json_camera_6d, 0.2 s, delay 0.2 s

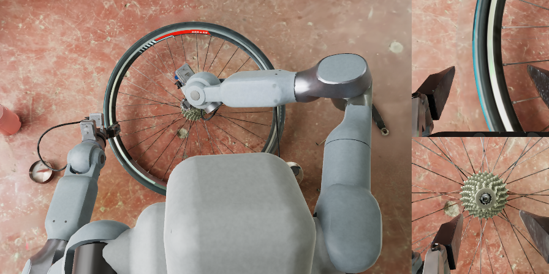R -39 -126 1292, -11 -1 99, 80 -60 8, 61. L -359 -50 1375, -5 -38 92, 100 -7 3, 75. Camera 1432, 0 -29 -96
{"right": {"position": [-0.039, -0.126, 1.292], "rotation": [-0.596, -0.800, -0.068, 0.796, -0.600, 0.080], "gripper": 0.061}, "left": {"position": [-0.359, -0.050, 1.375], "rotation": [-0.057, -0.922, -0.384, 0.997, -0.073, 0.027], "gripper": 0.075}}

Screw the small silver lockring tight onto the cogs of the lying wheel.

{"done": true}
